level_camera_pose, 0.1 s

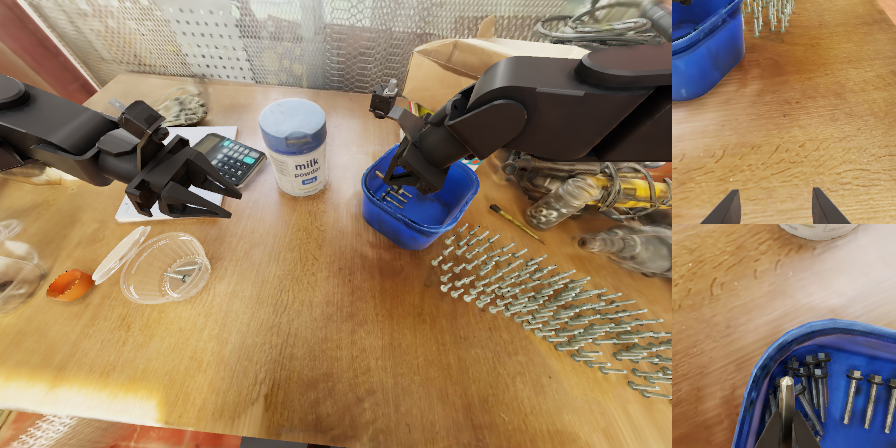R 94 262 250, -40 88 25, 47 -4 88, 5. L -155 248 186, 86 48 -17, -19 -1 -98, 32. Base. Camera 410, 1 85 52, 100 -1 0
R524565313460588525547496588005 L461562297586548483481499402032 B500500500

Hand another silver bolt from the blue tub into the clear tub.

R518565311453585525543498590000 L465561297587546481479499402034
